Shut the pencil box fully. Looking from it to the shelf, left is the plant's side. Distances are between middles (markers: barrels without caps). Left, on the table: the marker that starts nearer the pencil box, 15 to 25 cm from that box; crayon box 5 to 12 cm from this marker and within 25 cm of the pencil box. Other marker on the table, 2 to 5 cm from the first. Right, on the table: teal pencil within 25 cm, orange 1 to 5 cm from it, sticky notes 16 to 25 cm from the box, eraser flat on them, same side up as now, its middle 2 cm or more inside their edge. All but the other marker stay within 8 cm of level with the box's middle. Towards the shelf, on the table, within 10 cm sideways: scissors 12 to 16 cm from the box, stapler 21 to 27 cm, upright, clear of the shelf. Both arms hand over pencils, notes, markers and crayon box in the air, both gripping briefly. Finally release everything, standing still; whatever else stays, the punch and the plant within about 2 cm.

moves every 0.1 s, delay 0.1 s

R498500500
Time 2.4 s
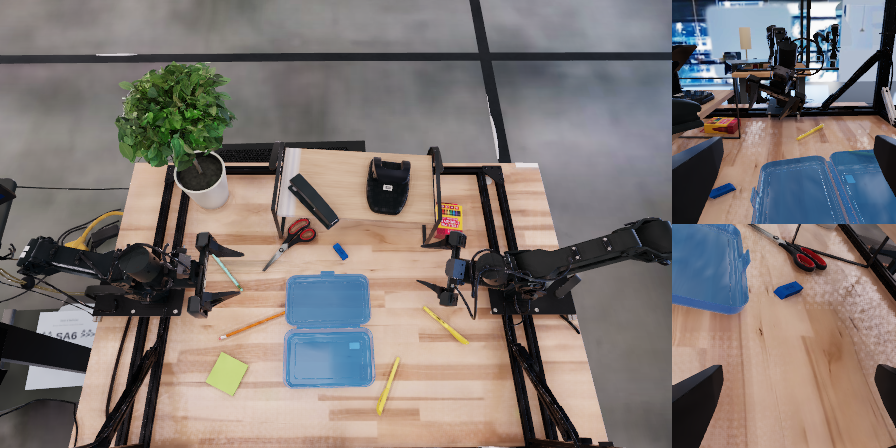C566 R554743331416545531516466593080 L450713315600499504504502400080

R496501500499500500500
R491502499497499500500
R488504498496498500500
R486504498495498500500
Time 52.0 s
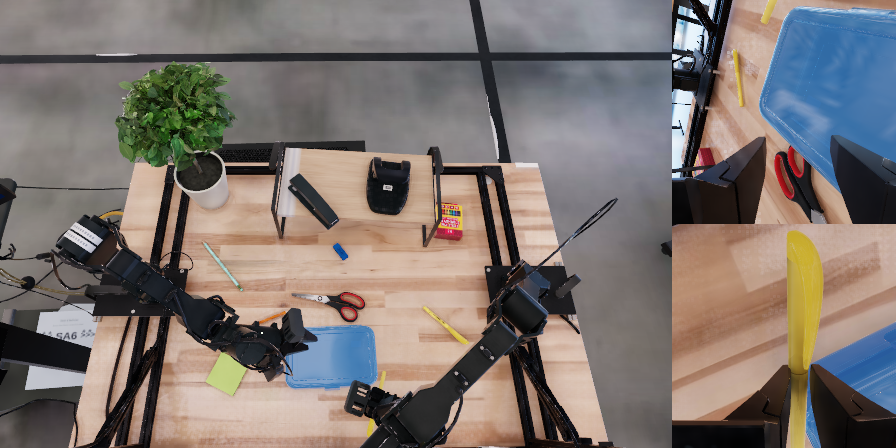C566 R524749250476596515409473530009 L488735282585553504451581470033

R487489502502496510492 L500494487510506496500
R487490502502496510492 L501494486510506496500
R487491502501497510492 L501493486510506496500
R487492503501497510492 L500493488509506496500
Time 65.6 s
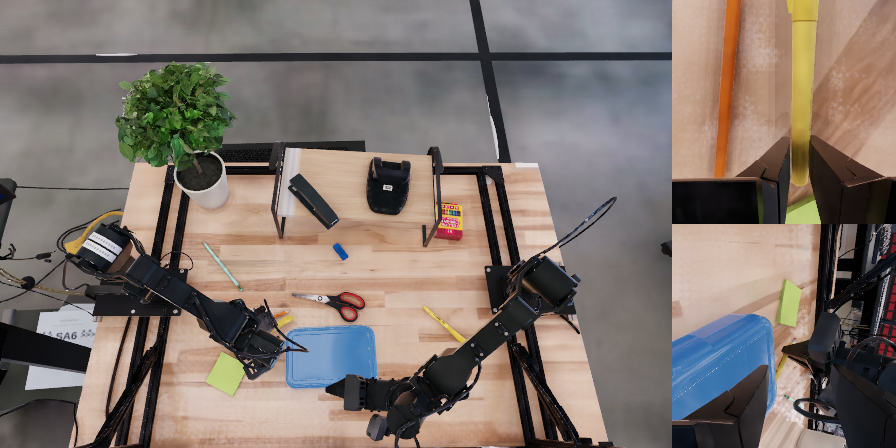C566 R500733256412546509454411499032 L450760285498600502553503415008

L500504500
L500504500
L500504500
L499504500
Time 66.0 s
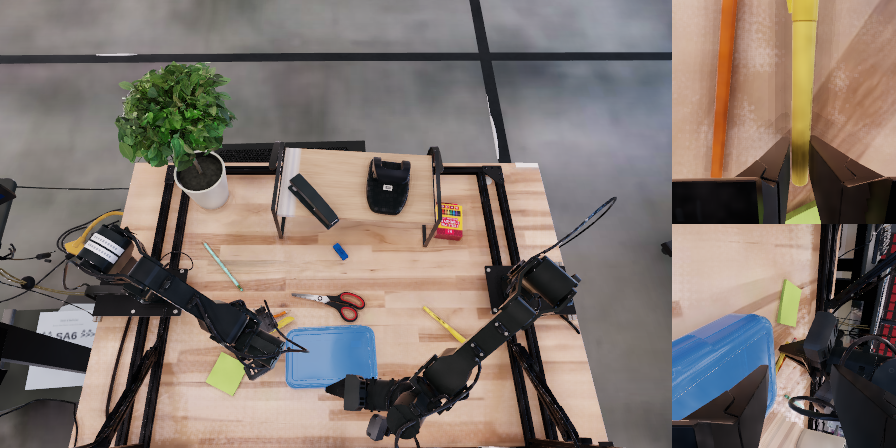C566 R500733256412546509454411499032 L450762285498600502553503416008

L500504499
L500504499
L501502500
L500502501
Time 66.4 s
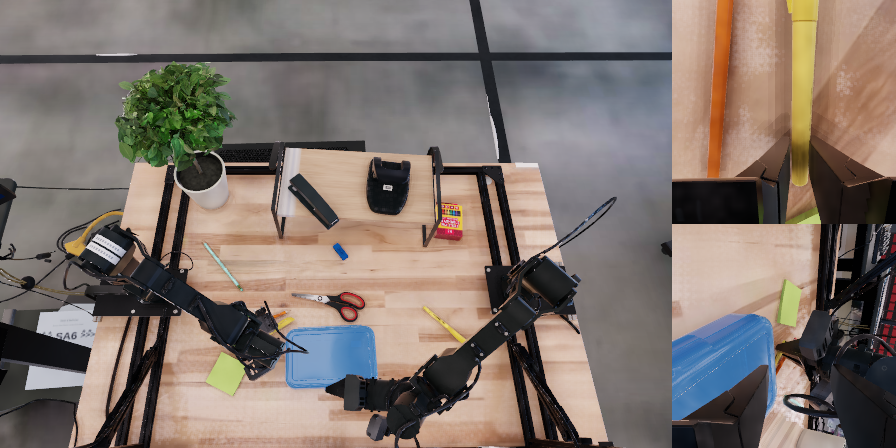C566 R500733256412546509454411499032 L450763285498600502553503415008

hold
hold
hold
L500500500500500500518
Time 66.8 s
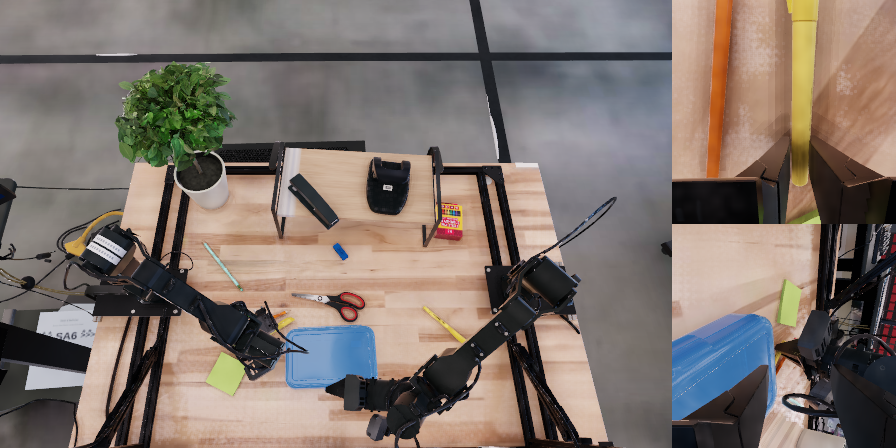C566 R500733256412546509454411499032 L450763285498600502553503415008

L500500500500500500518
L500500500500500500515
hold
hold
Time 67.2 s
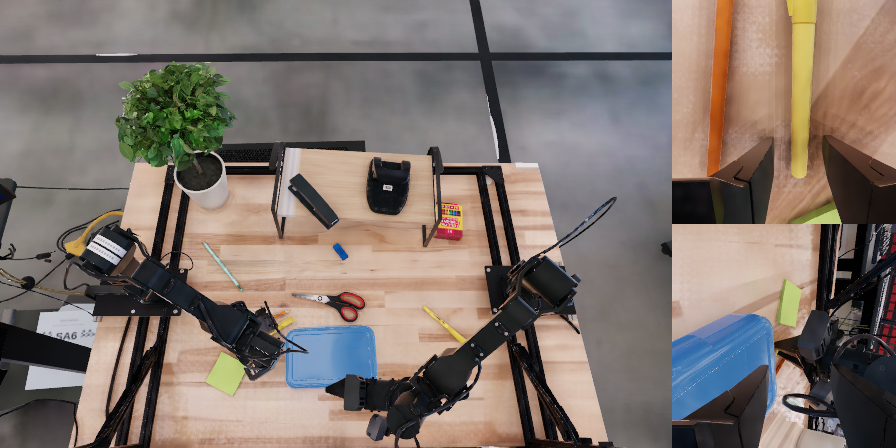C566 R500733256412546509454411499032 L450763285498600502553503416024

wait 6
L500498500
L500496500
L500491500
L499487502
L499489502
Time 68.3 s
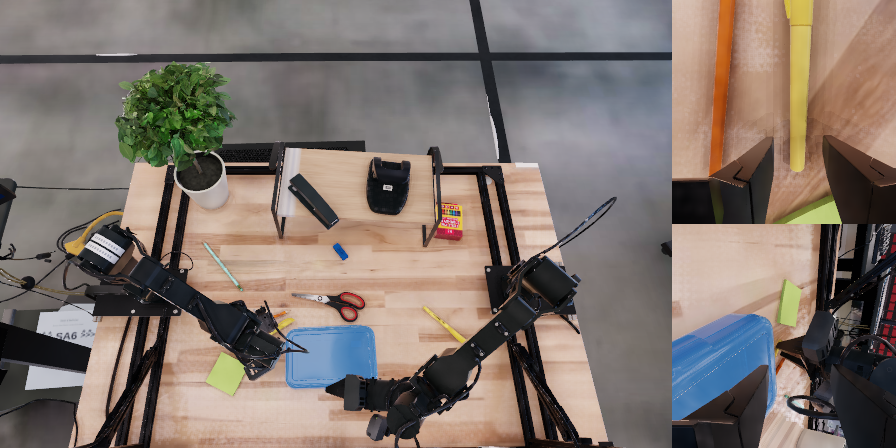C566 R500733256412546509454411499032 L450761285498600502553503416025

L499492503500502500500
L498494504500503500500
L495496509500506500500
L494498512500509500500
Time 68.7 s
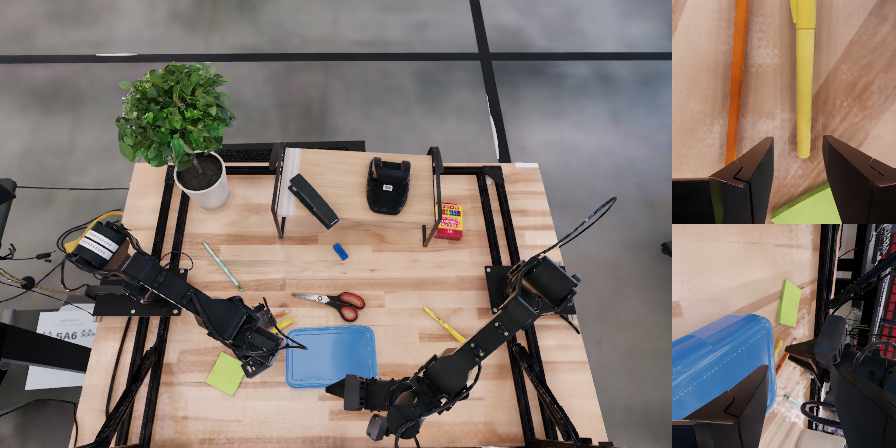C566 R500733256412546509454411499032 L450758287498600502551503414025

L493499513500510500500
L494499512500508500500
L493499512500508501500
L493499513500509500500
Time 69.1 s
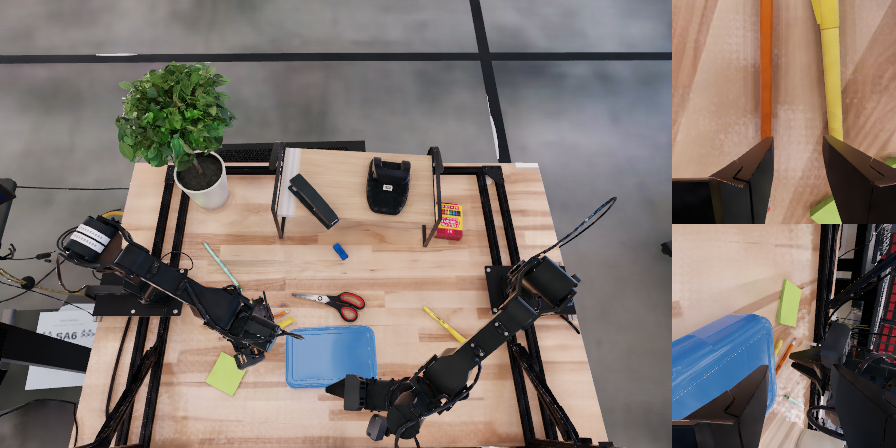C566 R500733256412546509454411499032 L447757292498600502540503409025

L493500513501510500500
L493500513501509500500
L494499513500509500500
L493500514500509500500
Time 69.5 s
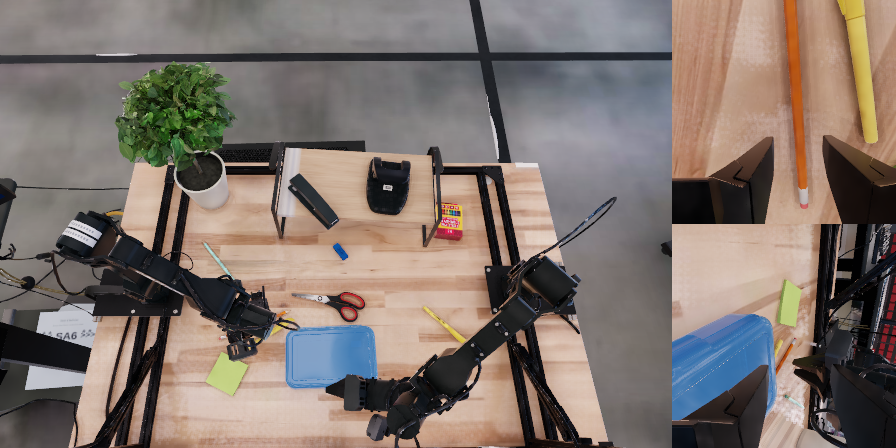C566 R500733256412546509454411499032 L445757297499600503528503404025

L493500513500509500500
L493500513500509501500
L494500512500509500500
L493500513501509500500
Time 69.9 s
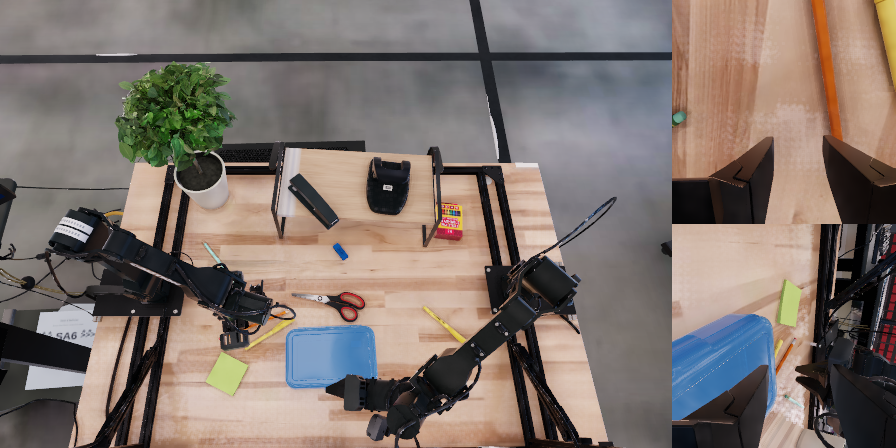C566 R500733256412546509454411499032 L442757302499600503516503401025

L493500513501509500500
L496499509500506500500
L497500506500504500500
L495500507500505500505
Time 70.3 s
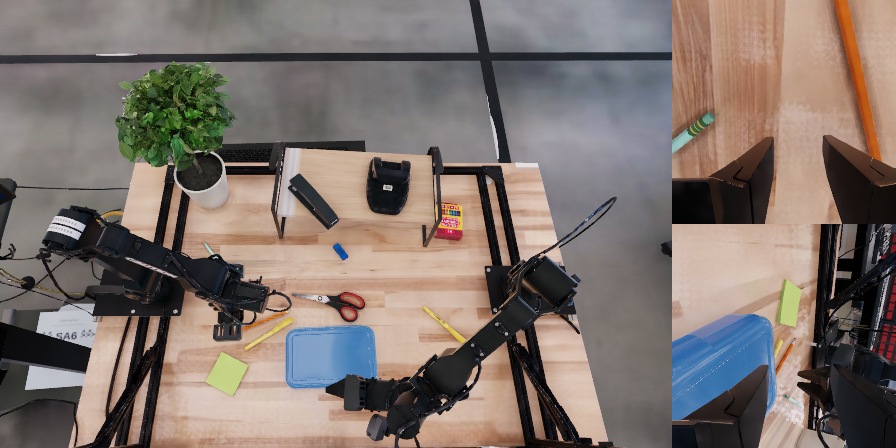C566 R500733256412546509454411499032 L440756306499600503506503400025

L493500511500508501505
L493500514500510500500
L493500514501509500500
L492501513500509501500
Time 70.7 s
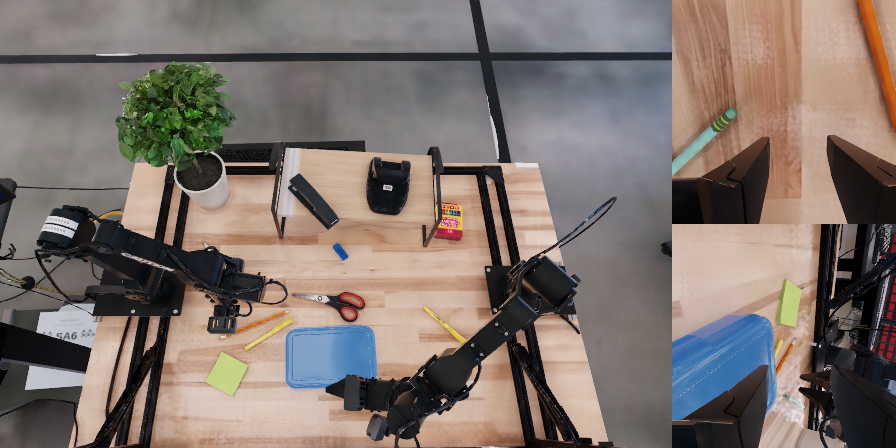C566 R500733256412546509454411499032 L438756311499600503496503400029

L493501513500509501500
L493500513500509500500
L493500513500509500500
L492500513500510500500
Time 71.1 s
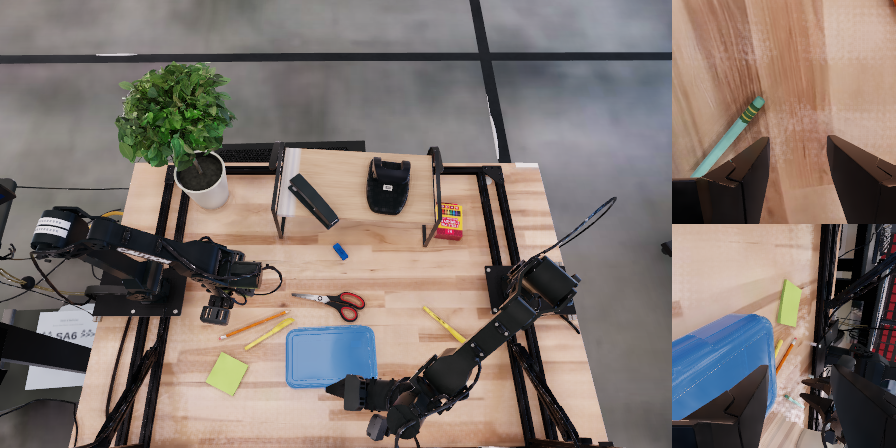C566 R500733256412546509454411499032 L436756316499600503484503401029

L493500513500509500500
L493500513500509500500
L493500513501509501500
L493500513501509501500
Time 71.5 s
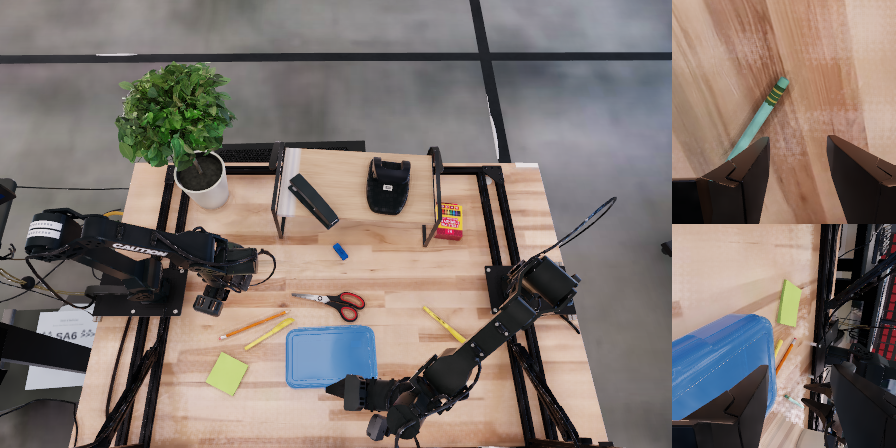C566 R500733256412546509454411499032 L433756321499600503471503404029

L493500513500509500500
L493500513500509500500
L493500513500510500500
L493500513500510500500
